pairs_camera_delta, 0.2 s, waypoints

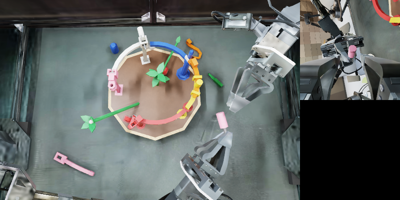R 159 6 443, -58 77 27, 22 -17 96, 34. L 152 73 458, 66 -75 2, 9 5 -100, 5. Camera 718, -1 -22 -98

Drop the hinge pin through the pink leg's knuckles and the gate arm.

R: position x=-4 y=+4 z=+3 rotation rx=-0.4 ry=+0.4 rz=+0.0 grip=+1 | L: position x=+0 y=+0 z=+0 grip=-5
